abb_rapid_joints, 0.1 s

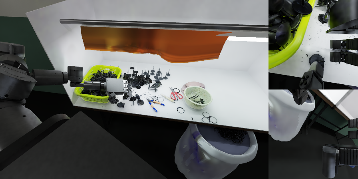R joints -107 90 -133 87 71 97 134, 426 -445 15, 72 19 -67, -20 98 7, 124, tips -61 -28 152, -103 -169 146, -78 -189 142, -6 -90 64. L joints -129 -17 -22 84 -8 32 139, 448 457 58, -6 12 -99, 95 -30 -10, 31, tips -57 88 123, -60 123 119, -37 149 126, -11 105 32. Torso joints 0. Base. Head 37 43. Camera 44 36 680, 58 44 -68, 60 -80 -1
T_ROB_R: MoveAbsJ [-106.7,90.3,-132.6,86.7,70.7,96.7,134.1], vmax, fine, tool0;
T_ROB_R: g_MoveTo 123.9;
T_ROB_R: Set_thumb [-60.7,-28.2,151.9];
T_ROB_R: Set_index [-102.6,-169.2,145.9];
T_ROB_R: Set_middle [-77.9,-189.1,142.3];
T_ROB_R: Set_ring [-5.5,-90.0,63.8];
T_ROB_L: MoveAbsJ [-129.0,-17.3,-22.5,83.6,-8.1,31.9,139.1], vmax, fine, tool0;
T_ROB_L: g_MoveTo 30.7;
T_ROB_L: Set_thumb [-57.0,88.4,122.8];
T_ROB_L: Set_index [-59.7,123.3,118.6];
T_ROB_L: Set_middle [-37.0,148.9,125.7];
T_ROB_L: Set_ring [-11.3,105.1,31.9];
Set_torso [0.0];
Set_base [0.0,0.0,0.0];
Set_head [36.9,43.0];

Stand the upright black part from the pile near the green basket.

T_ROB_R: g_MoveTo 124.0;
T_ROB_R: Set_thumb [-60.5,-28.3,151.8];
T_ROB_R: Set_index [-102.8,-169.4,145.9];
T_ROB_R: Set_middle [-78.0,-189.3,142.3];
T_ROB_L: MoveAbsJ [-130.6,-15.9,-21.8,85.7,-7.6,30.8,137.5], vmax, fine, tool0;
T_ROB_L: g_MoveTo 34.3;
T_ROB_L: Set_ring [-11.2,105.1,32.3];
Set_head [36.7,43.0];
